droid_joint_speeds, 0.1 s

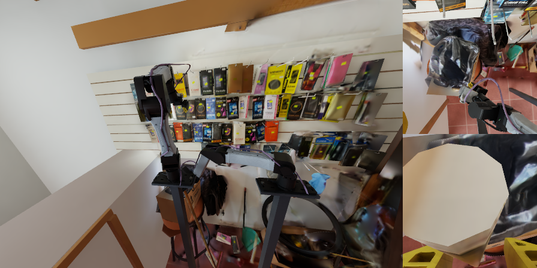R joints 72 183 118 16 13 8, 217 307 -12, 41 54 -73, 84 -53 8, 38. L joints 12 78 97 -83 7 12, 279 288 555, 45 -3 -89, -3 -100 1, 94. Camera -416 12 672, 91 18 -36, 16 -98 -7

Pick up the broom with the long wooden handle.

[0.01, 0.00, 0.05, 0.02, 0.03, 0.00, 0.16, 0.00, 0.00, 0.00, 0.00, 0.00, 0.00, 0.00]
